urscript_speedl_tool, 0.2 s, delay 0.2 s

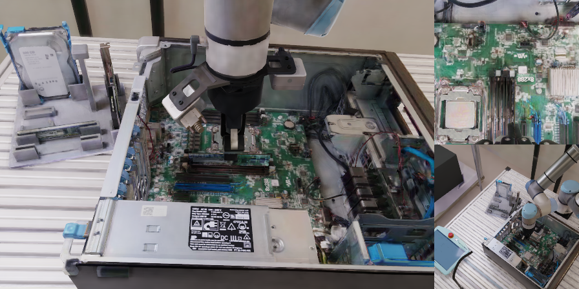R 48 398 366, 5 100 0, 0 0 -100, 3. Camera 472, 5 72 69, 100 -7 0

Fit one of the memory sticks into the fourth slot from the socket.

speedl(in_tool([-0.001, 0.000, 0.009, 0.00, 0.00, 0.00]), a=5)
rq_move(255)
